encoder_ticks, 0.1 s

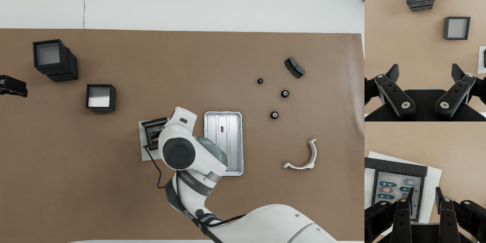R joints 32 22 8 -112 -20 149 35, 528 27 56, 28 9 -96, 36 -93 2, 33. L joints 1 0 -3 -97 -1 101 1, 581 421 315, 3 -1 -100, 0 -100 1, 88. Camera 427 7 886, 15 -3 -99, 0 -100 3
2413,2302,2136,777,1824,3743,2441,33,2059,2049,2010,945,2040,3193,2059,88

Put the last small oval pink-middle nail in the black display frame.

2303,2239,2213,699,1937,3737,2165,33,2059,2049,2010,945,2040,3193,2059,88
